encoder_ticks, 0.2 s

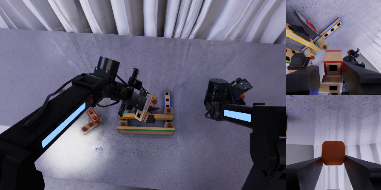R joints -1 127 62 21 56 37, 455 -400 63, 39 -83 -41, 90 43 -1, 36. L joints -19 114 80 -27 41 96, 401 3 156, 14 -72 -68, 77 -35 54, 31. Camera 150 -6 709, 42 3 -91, 2 -100 -2
2034,3497,2754,2291,2684,2470,36,1837,3343,2958,1738,2515,3146,31

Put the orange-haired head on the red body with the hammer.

2051,3398,2695,2239,2599,2455,22,1829,3334,2950,1747,2507,3132,17
